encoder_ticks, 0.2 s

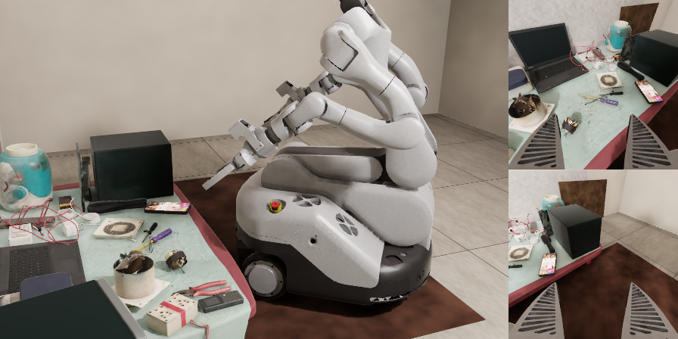R joints -105 0 13 -168 5 -61 6, 348 -283 295, 79 -3 -62, -1 -100 3, 119. L joints 105 -1 -13 -167 -6 62 -6, 340 282 281, 77 3 -64, 3 -100 -1, 119. Base. Camera -266 1819 913, 28 -90 -34, -96 -29 0
853,2051,2194,141,2105,1359,2118,119,3239,2035,1901,149,1980,2756,1979,119,0,0,2048

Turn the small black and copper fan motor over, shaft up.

853,2051,2194,141,2105,1359,2118,119,3239,2035,1898,155,1980,2753,1978,119,0,0,2048
